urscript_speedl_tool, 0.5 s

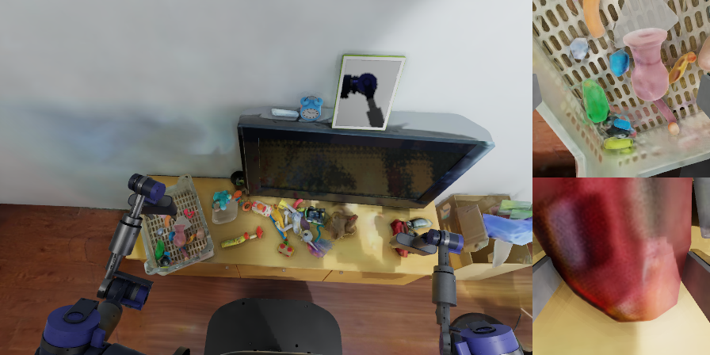R 613 1418 385, 4 99 13, 94 1 -33, 67. L -419 1235 465, 1 100 -2, 100 -1 -6, 90. Camera 1436, 0 88 47, 100 0 0

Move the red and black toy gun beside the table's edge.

speedl(in_tool([0.000, 0.000, 0.000, 0.00, 0.00, 0.00]), a=5) # right
rq_move(84) # right
speedl(in_tool([0.070, -0.063, 0.156, -0.01, 0.02, -0.12]), a=5) # left
rq_move(1) # left
